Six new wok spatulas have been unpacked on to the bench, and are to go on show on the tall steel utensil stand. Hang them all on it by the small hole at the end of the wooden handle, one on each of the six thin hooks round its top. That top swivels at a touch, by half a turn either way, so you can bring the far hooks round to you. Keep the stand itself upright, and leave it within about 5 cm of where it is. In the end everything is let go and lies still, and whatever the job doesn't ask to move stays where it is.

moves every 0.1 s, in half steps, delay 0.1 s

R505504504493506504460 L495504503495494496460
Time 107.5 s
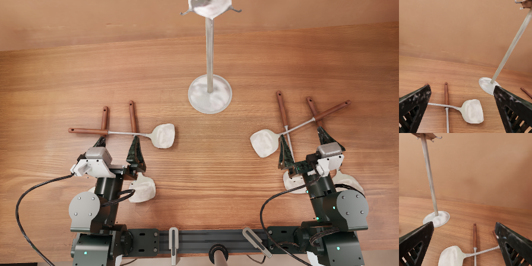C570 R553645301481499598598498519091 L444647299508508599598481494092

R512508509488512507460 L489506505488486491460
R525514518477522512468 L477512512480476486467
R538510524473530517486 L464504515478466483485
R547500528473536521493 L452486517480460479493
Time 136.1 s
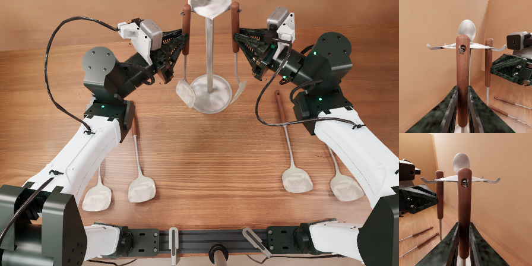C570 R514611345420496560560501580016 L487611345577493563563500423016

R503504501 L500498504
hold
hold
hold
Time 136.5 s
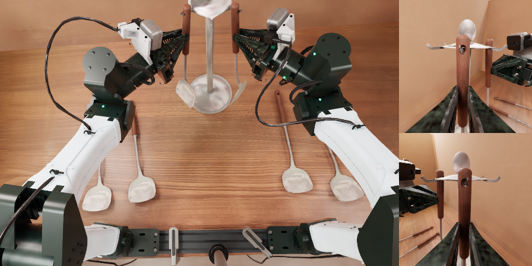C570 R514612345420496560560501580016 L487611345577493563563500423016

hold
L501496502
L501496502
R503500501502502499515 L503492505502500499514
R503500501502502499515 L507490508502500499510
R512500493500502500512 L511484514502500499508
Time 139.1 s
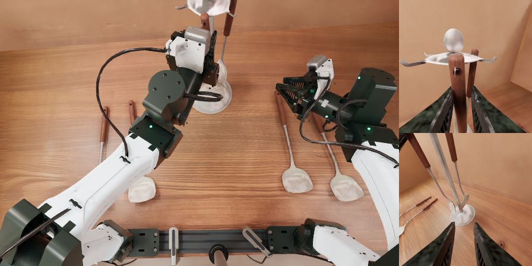C570 R544642330433535566574520564029 L500607342534491594594500466026

R544552522481520472500 L490512506496464505500
R545552524478520471500 L489510509499466505500
R542552523476520472500 L488508507499472505500
R540548523475520471500 L488506507499476505500
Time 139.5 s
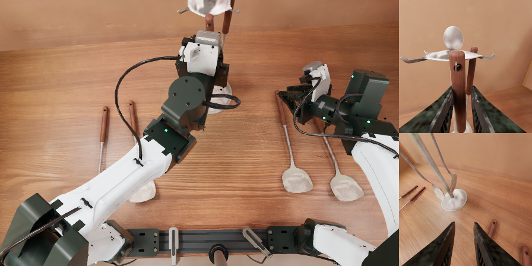C570 R550654331445554564582522553029 L502608343521492598598501479026

R535546523473520472500 L484502493500484504500
R531546524473518472500 L484502482500488504500
R527544521472518473500 L476510461499492503500
R526542519472520473500 L468518443499494503500
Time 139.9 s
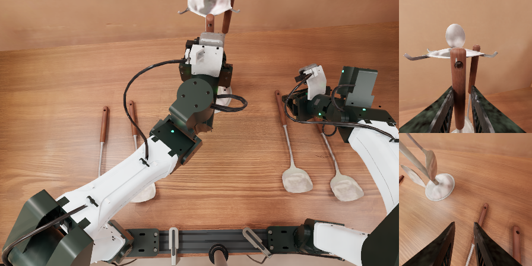C570 R554664333459572556589519541029 L501608341516493598599501484026

R521528520477518477500 L447536439495494503500
R519518519480518479500 L431548448490492503500
R517512516482516483500 L424562455486492504500
R512504516487512487500 L440554466485494502500
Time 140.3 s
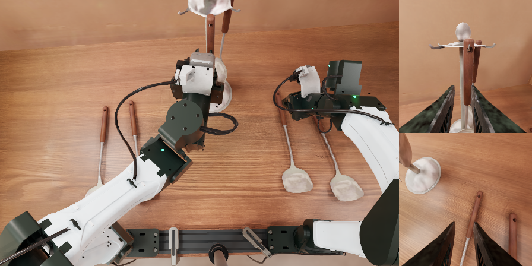C570 R556671333471583547594515532029 L495613332516495599599501484026

R511502514486512488500 L435560478482492501500
R508502514485512486500 L427566483478492499500
R507504515482514485500 L417578483474490499500
R506500513488510488500 L438558486480494498500
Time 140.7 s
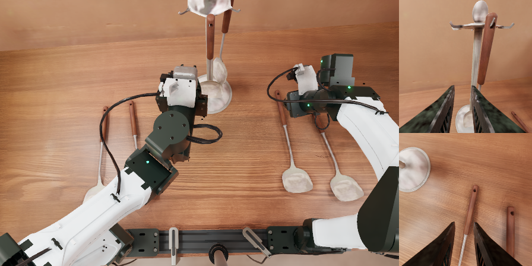C570 R558674334479589539596512525029 L485621329511506599599501489026

R507500515488512488500 L443556488479496496500
R506498510486512488500 L438568491475496497500
R504500514482514485500 L428580490471496499500
R506502513481514484500 L428580490470496497500
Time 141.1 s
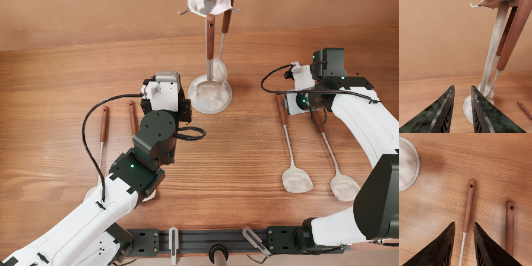C570 R558676333486594531598509519029 L476628329507517598600499493026

R507502515480516482500 L430582489469496495500
R507500512482516483500 L437578489472498496500
R506498513486514485500 L438580491469498495500
R506496513490512487500 L438584491467498496500
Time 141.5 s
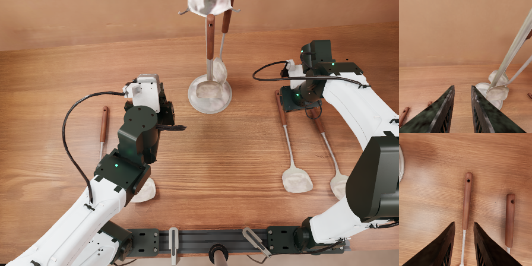C570 R558678334494598519599504512029 L465638329504531595600497497026

R505496511491508489500 L444576489470498497500
R502494511496506493500 L447580490467498496500
R502492511500504496500 L443590490463498497500
R499490510 L451580492467498496500
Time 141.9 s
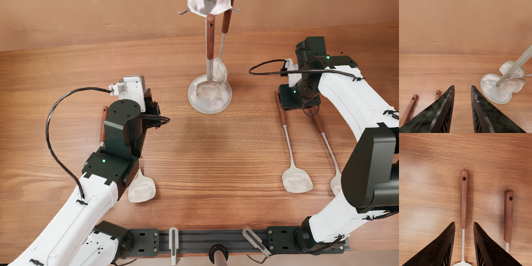C570 R559678334498599515600501508029 L455647329501546589600496501026

R499490510 L452574494467498496500
R499490510 L450572495466498495500
R500492507 L460554499473498498500
L463540504475498497500
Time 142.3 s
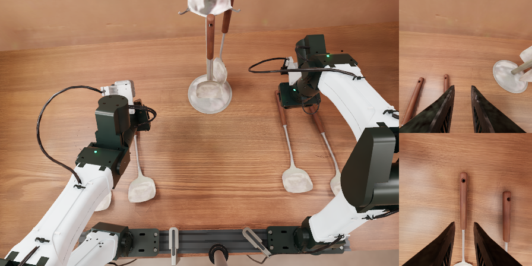C570 R559677335499599516600500508029 L447660328499562579600494506026

L462538507471498499500
L455546506466496497500
L458546504464496498500
L465536505464496498500
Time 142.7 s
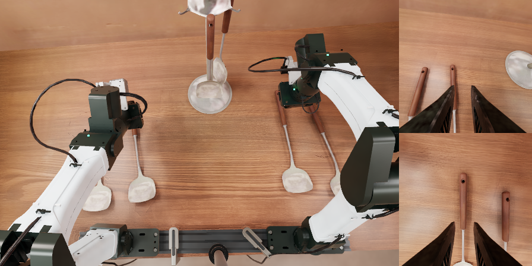C570 R559677335499599516600500508029 L441667329497576565599494511026

L470530504466496497500
L480516505478496499500
L480516502477496497500
L480518498473494498500
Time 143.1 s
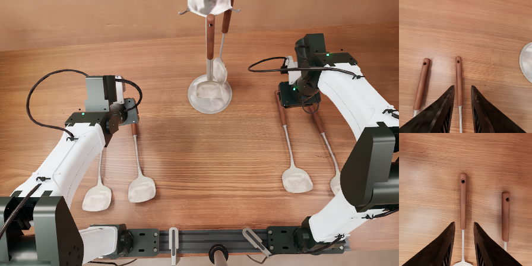C570 R559677335499599516600500508029 L438671329497586551599495514026

L481516500478494499500
L481516500476494498500
L482514497473492498500
L482512501478492499500
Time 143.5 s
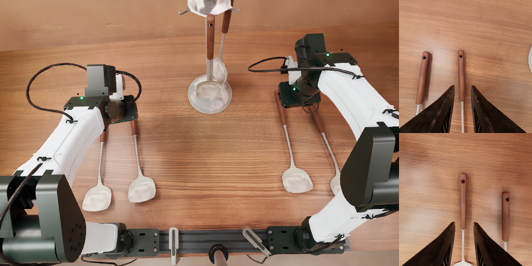C570 R559677335499599516600500508029 L437674330496593537599497517026

L483514499476492498500
L482514494468490498500
L485516498470490497500
L486516499476490498500
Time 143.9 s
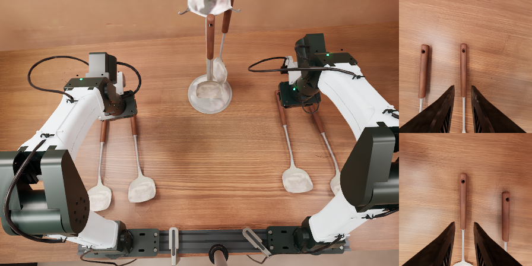C570 R559677335499599516600500508029 L436676330497598521598499519026

L486510497486492499500
L486506497493492500500
L487502494496494500500
L488502491496494500500
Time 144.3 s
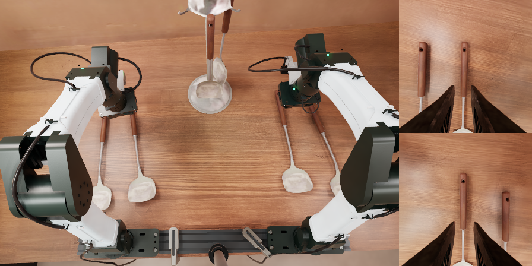C570 R559677335499599516600500508029 L436677330497598517598500521026

L488504491496496500500
L488506491496496500500
L489504493
L494504494
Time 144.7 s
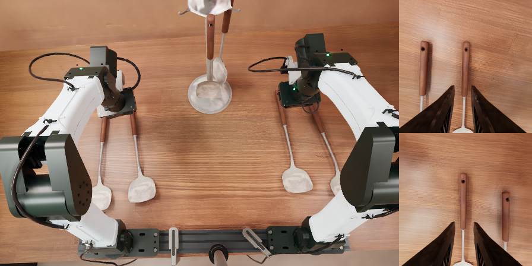C570 R559677335499599516600500508029 L435677330497599516598500522026

L498502497
hold
hold
R495528503500500500509 L502526499500500500512
R493548504500500500509 L503546501500500500512
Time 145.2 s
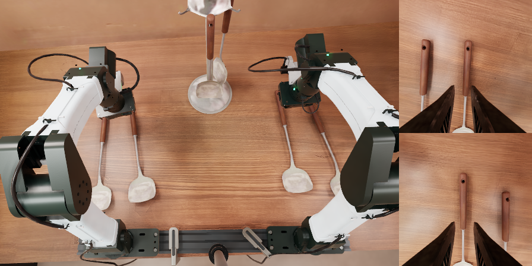C570 R559677336499599516600500508033 L435677330497599516597500522031

R494562501 L503556498497502499506
R497568483492500498500 L505562481493502500500
R499562482492500498500 L505556481493502500500
R500552484495502499500 L505546481495502499500
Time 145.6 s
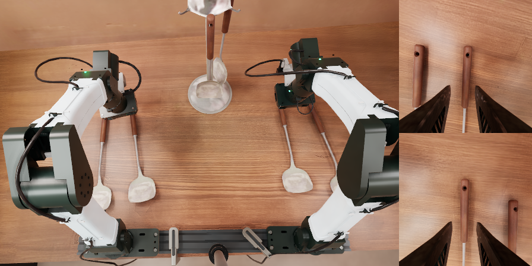C570 R558685338499598518600500509037 L434684332496598517597499523037

R501546483 L506540482495504499500
R501540483495502499500 L507536481496504500500
R501538483495502499500 L506534482496504500500
R501532483495502499500 L505530481494504501500
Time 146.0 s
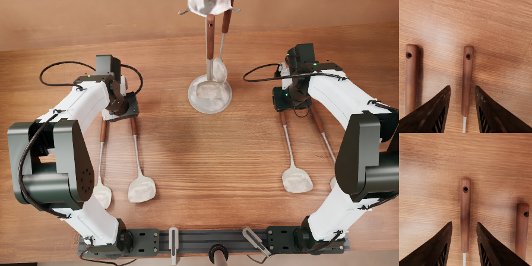C570 R558689338499598518600500508037 L434688332496598518597499523037

R503532482495502499500 L506530480493504500500
R503534482 L507530481496504500500
R503536482495502499500 L507532481496504500500
R503530482493502500500 L506528480496504500500
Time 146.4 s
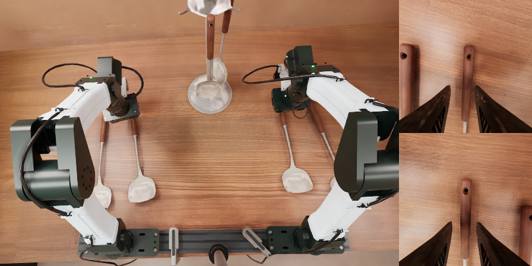C570 R557691338499598518600500508037 L434690332496598517597499523037

R503524482495502499500 L506522480495504499500
R504520484 L507518481496504500500
R504518484 L507516481496504500500
R504518484 L506516482496504500500
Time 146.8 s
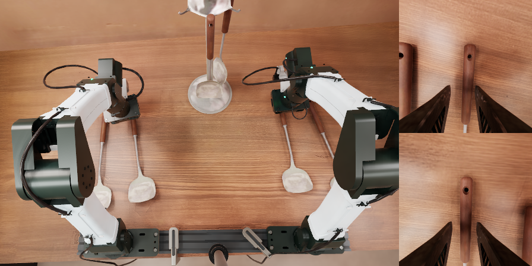C570 R557692338499598518600500508037 L434691332497598517597500523037

R504518484 L507516481496504500500
R503512486 L506512487
R503506493 L505508492
L503502498
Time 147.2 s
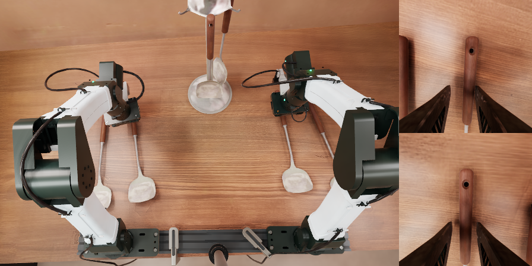C570 R558694336499599516600499508037 L434692330497599515597500522037

hold
hold
hold
R500500500500500500463 L502500499500502500463
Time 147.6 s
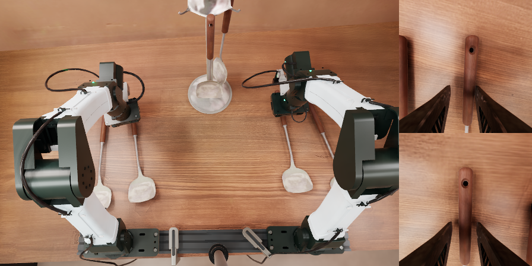C570 R558694336500599516600499507037 L434693330497599515598500522037

R500500500500500500463 L500500500500500500463
R500500500500500500486 L500500500500500500485
R500500500500500500486 L500500500500500500485
R500500500500500500486 L500500500500500500485
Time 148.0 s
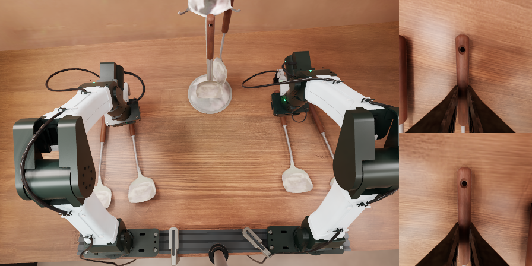C570 R558694336500599516600499507015 L435693329497599515598500521016

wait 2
R500492500 L500484500
R500484500 L500466500
R498464501 L504434502506506499490
R498444501 L506402510516514495490
R497424507 L510376524531524493490
R494406518510500501490 L516358535542532489490
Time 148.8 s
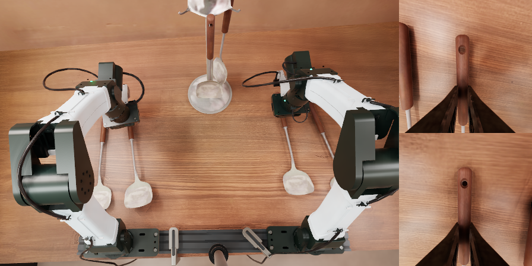C570 R558693332500600509600499507015 L436686326498599515599499516016

R492390529521494504490 L519358528544536487490
R489380532529488508490 L519366519540538485490
R487376524533480513490 L521370515538538486490
R485376521537474515490 L523372514538540486490
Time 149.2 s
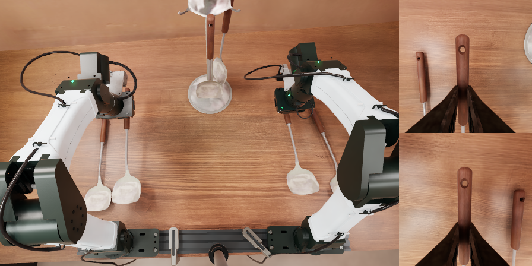C570 R558681334498599516600500510016 L439669328509595531600492497016

R482374516539468518490 L528364518543540486490
R479378508537466519490 L530356522545540485490
R480380502536466520490 L533350524547542485490
R479380501535464519490 L535350523547542485490
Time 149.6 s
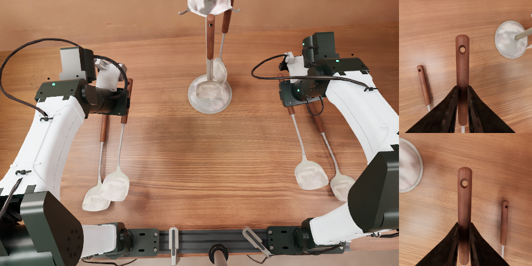C570 R555665335487594531597505524016 L443655329522588542596487477016

R474374499535464519490 L537350519547542485490
R472364503537464519490 L540350516546542484490
R467350508543464521490 L544350515548542483490
R466342506544464522490 L545348513549542484490
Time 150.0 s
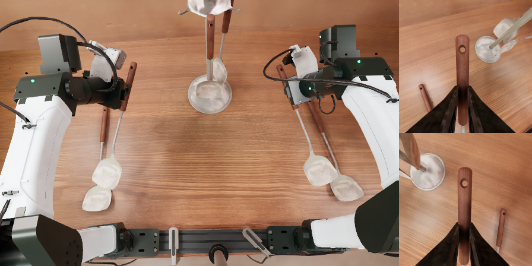C570 R552652335474588539592509538016 L448640332537578550589486456016

R461338505543464521490 L548348510549542484490
R457338503543464521490 L549348508549542484490
R453336503546464521490 L554350507548542483490
R448334499546464521490 L557356505546542484490
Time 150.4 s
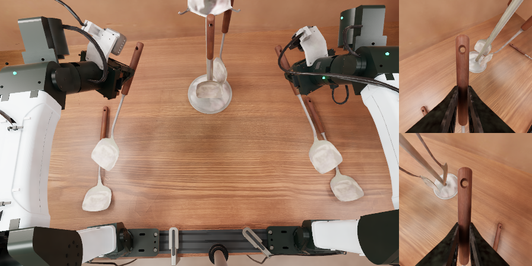C570 R547634336460578548584510553016 L455624335552566555578490438016

R438332498543464521490 L563366508540536485490
R429332499543464521490 L568378512532532488490
R432364499540466520490 L560406510520522490490
R442408497529468517490 L545428505514514492490
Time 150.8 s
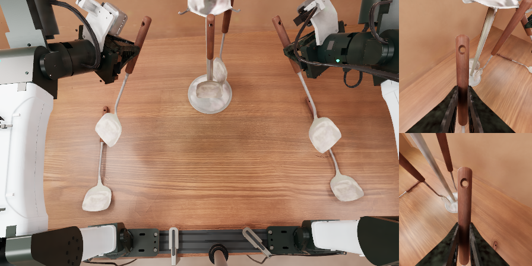C570 R539612338447564556575505566016 L463609338563554555567498426016

R457442498522474513490 L532442502509508492490
R465446500521478511490 L524448502508504493490
R472450496520482509490 L518454499506504494490
R474452495520484509490 L512458497506502494490
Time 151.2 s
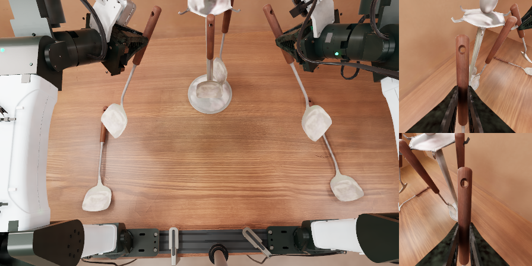C570 R535609339440559554570505571016 L467606339565553554565498424016

R473452498519484507490 L511458498506502494490
R471456494517482509490 L512458500506502494490
R474458495517484509490 L513458499507502496490
R475456497516486507490 L513458499507502496490
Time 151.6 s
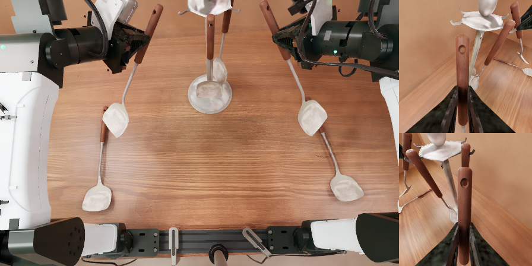C570 R533607340437555555567503574016 L468605339565553554565498424016

R475460494512488504490 L514458501507500496490
R478464495509490504490 L512460500507500496490
R484464493509492504490 L507462500507500496490
R488464491509492504490 L504462500507500496490
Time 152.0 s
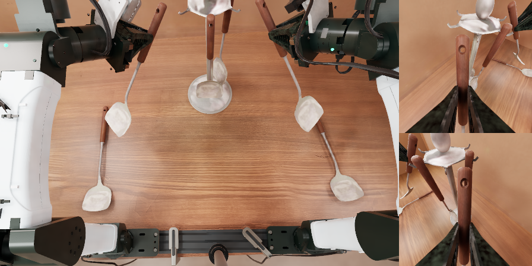C570 R531606340435554554566503575016 L469605339566553553564497423016

R488464491509492504490 L503462501508500498490
R488464491511492503490 L502462499508500498490
R490472492509492504490 L503462498508500498490
R493484492505494501490 L502470496505500497490
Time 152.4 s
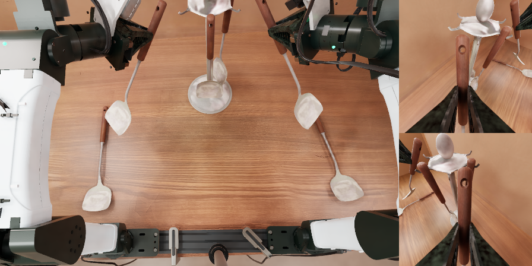C570 R530603340434552554564502577016 L469603340566552555564498424016

R497488495 L502482496
R500492496 L502488496
R501496497 L502492496
L502496496
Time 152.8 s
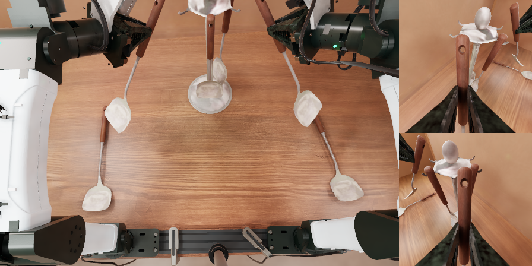C570 R530602340432550554562501578016 L469601340566551555565499424016

L502498496
L501498497
hold
hold
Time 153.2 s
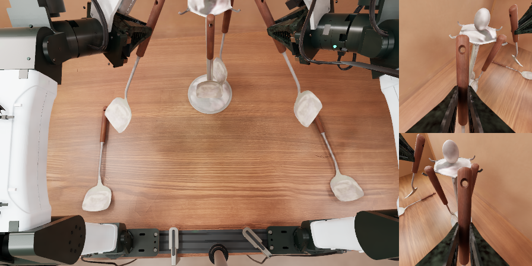C570 R530602339432551554562501578016 L470600340567550555564498424016

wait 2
R491500496 L510502494
R480502494 L522504489
R482504494 L520504490
R484508493501504502490 L518508487501496502490
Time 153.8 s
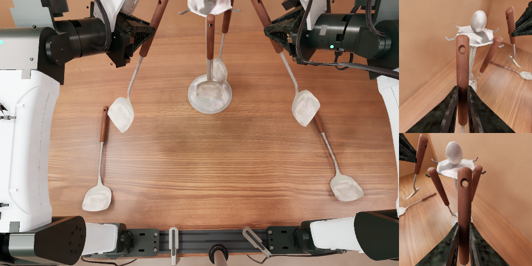C570 R527601339431550553561499580016 L473600339568549554563498422016

R488514496498506501490 L513514490
R487520494496506500490 L512518488
R491520496493506500490 L506518491499494503490
R495522499495506499490 L505518497499494503490
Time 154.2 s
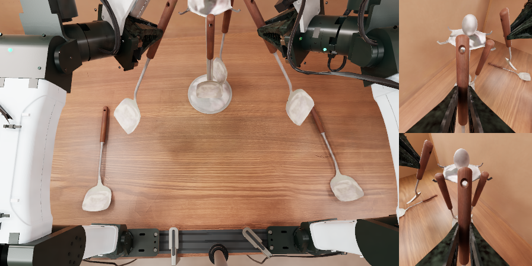C570 R524601338431548554561498580016 L476599337568548555563499422016

R494524501496506500490 L506520499
R492524502496506500490 L508522498
R494524501496506500490 L504522500
R497522502496506500490 L501520502499496503490
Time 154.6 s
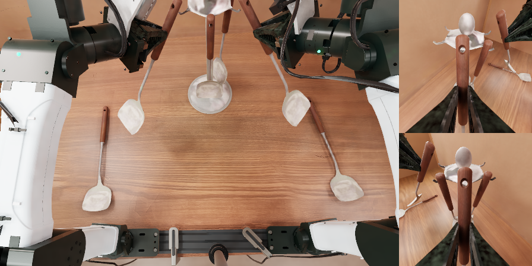C570 R522602338431548554561498579016 L478601337568548555563499422016

R501520502496506500490 L498516501
R503518501495506499490 L497516499500496504490
R503516501496506498490 L496514498500496504490
R503514501497506499490 L495514499500496504490
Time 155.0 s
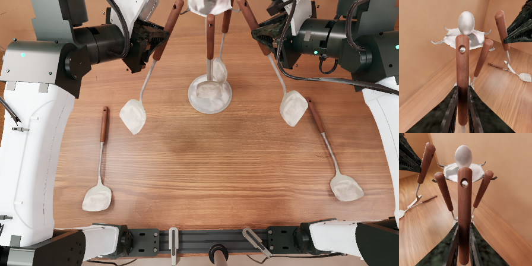C570 R522602338431548554561498579016 L478601337568548555563499422016

R503514501 L495512499
R503512501 L495512499
R502508499 L495510499
R500504500 L497506499
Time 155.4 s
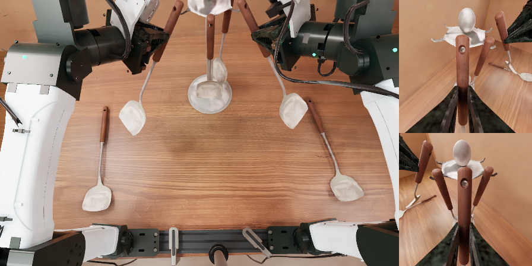C570 R522604338432549555563499578016 L478602337567549556564500423016

hold
hold
hold
hold
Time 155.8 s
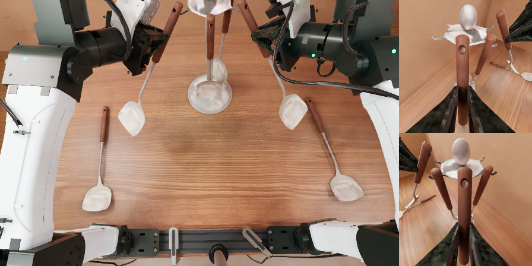C570 R522604338433549556563499577016 L478603337566549556564500424016

L499502503
L498502504502500499490
L498504504503500498490
L498504501
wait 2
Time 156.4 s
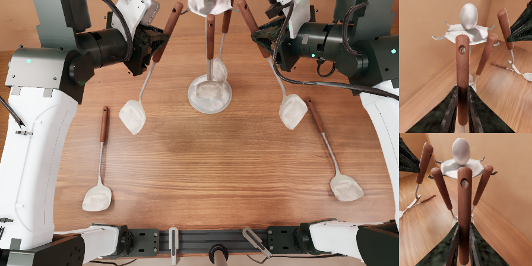C570 R522604338433549556563499577016 L478603338567548557564501424016

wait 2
R501504502497498499490 L501502502
R500508504 L500506504
R500510507 L500510504497500499490
R498514508495498499490 L503514505
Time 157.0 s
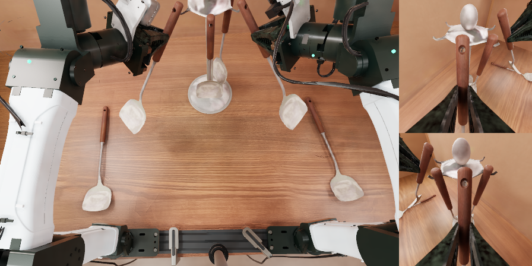C570 R522604338433549556563499577016 L478603338567548557564502424016

R499518510495498499490 L502516508496502500490
R498522513495498499490 L501518509493500500490
R498524515492498498490 L502520511493500500490
R498528515492498498490 L501524513493500500490
R497532518492498498490 L501526513491500501490
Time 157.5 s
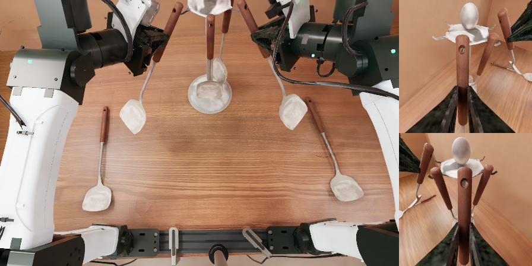C570 R522605339433549555563500577016 L478604338567548557564502424016

R496528516492498498490 L500530516491500501490
R496530516492498498490 L501534518489500502490
R497532518490498499490 L500536519488500500490
R497530518490498499490 L500536519488500500490
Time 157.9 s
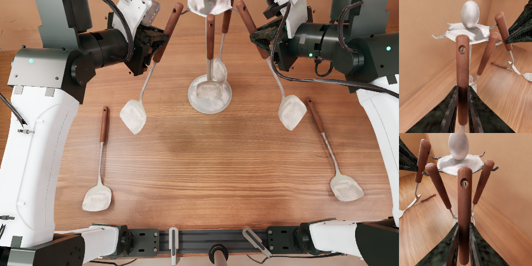C570 R522607339433550554563501577016 L478605339566549557565501424016

R496530516492498498490 L500534516488500500490
R497524514493498500490 L501530513491500501490
R498522513495498499490 L501526513491502501490
R498522513495498499490 L500526512491500501490
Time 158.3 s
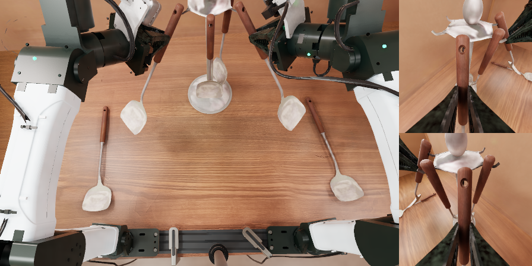C570 R522608340433551554563502578016 L478606339566549556565500424016

R498520513495498499490 L503524512491500501490
R492524514499498503490 L507524515499504498490
R487528517505496509490 L510522517507506496490
R484528512505496511490 L513524513508504493490
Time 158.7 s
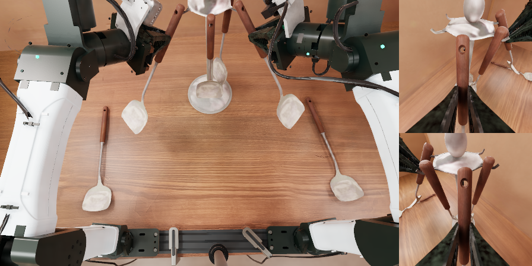C570 R521608342431547555562499578016 L478607341568547556563501423016

R487526501500498512490 L513522506504502491490
R486526499501500513490 L513524502503500486490
R481526500504500519490 L516524500506498482490
R477528500505500523490 L522526501508500479490
